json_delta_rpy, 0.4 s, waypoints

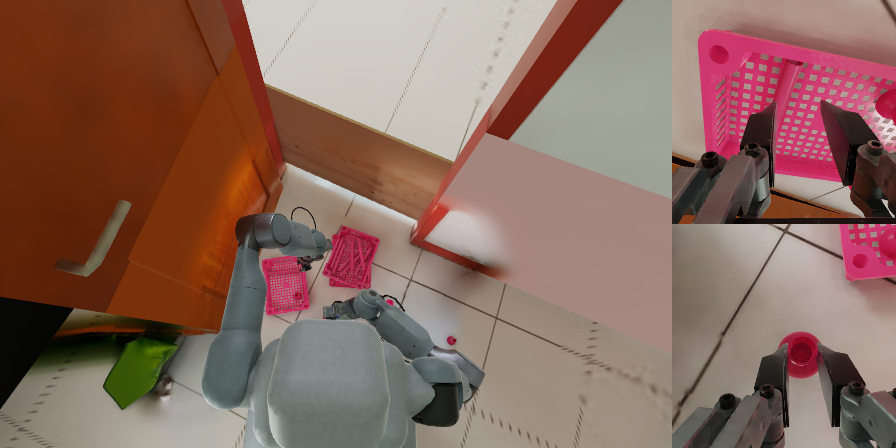R 196 37 88, -8 49 -87, 99 17 0, 18. L 400 169 79, -8 27 -96, -91 -41 -3, 28. Camera 72 -5 1491, 36 2 -93, 5 -100 0

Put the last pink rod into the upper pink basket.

{"right": {"position": {"x": -0.3, "y": -0.8, "z": 0.3}, "grip": 0.04}, "left": {"position": {"x": -7.8, "y": 31.8, "z": -15.2}, "rotation": {"roll": 4.9, "pitch": -2.3, "yaw": -16.3}, "grip": 0.29}}
